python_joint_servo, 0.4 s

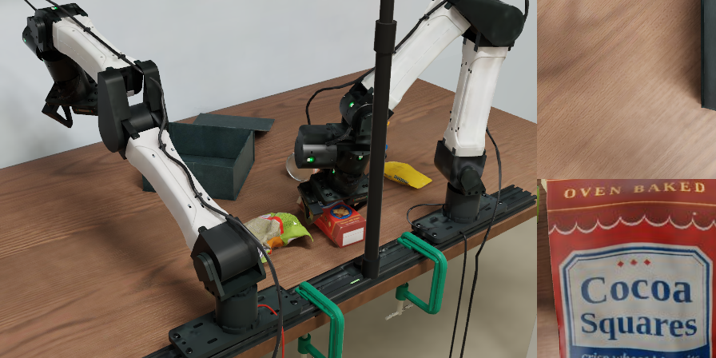R joints 67 86 38 -35 21 75, 150 -62 34, 37 -6 -93, -18 -98 -1, 91. L joints 5 153 166 -88 20 50, 542 237 157, 28 -31 -91, -75 -66 0, 91. Camera -642 653 696, 71 -51 -49, -59 -81 0
right.servo_j([1.161, 1.502, 0.658, -0.617, 0.370, 1.318])
right.gripper.move(0.091)
left.servo_j([0.087, 2.669, 2.896, -1.537, 0.349, 0.879])
left.gripper.move(0.091)

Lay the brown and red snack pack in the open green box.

right.servo_j([1.146, 1.511, 0.627, -0.603, 0.361, 1.293])
